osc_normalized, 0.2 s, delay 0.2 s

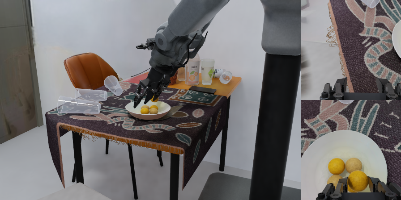R 488 59 71, 45 17 -88, 37 -93 1, 37. L 433 321 132, 49 -16 -86, -30 -95 1, 55. Camera -13 1267 493, 38 -87 -31, -92 -40 0

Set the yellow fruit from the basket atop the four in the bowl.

[0.015, 0.046, -0.063, 0.001, 0.000, -0.004, 0.31, 0.000, 0.000, 0.000, 0.000, 0.000, 0.000, -0.23]
